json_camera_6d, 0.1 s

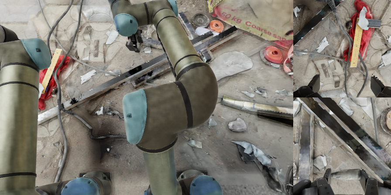R -39 -248 980, 23 41 88, -28 89 -35, 54. L -422 -174 741, 6 -1 100, -98 -18 5, 88. Camera 974, 1 -33 -94
{"right": {"position": [-0.039, -0.248, 0.980], "rotation": [0.930, 0.169, -0.327, -0.284, 0.894, -0.346], "gripper": 0.054}, "left": {"position": [-0.422, -0.174, 0.741], "rotation": [-0.182, 0.983, 0.020, -0.982, -0.182, 0.053], "gripper": 0.088}}

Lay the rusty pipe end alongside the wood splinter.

{"right": {"position": [-0.111, -0.273, 0.993], "rotation": [0.964, -0.010, -0.265, -0.088, 0.930, -0.356], "gripper": 0.014}, "left": {"position": [-0.422, -0.174, 0.741], "rotation": [-0.182, 0.983, 0.020, -0.982, -0.183, 0.054], "gripper": 0.087}}
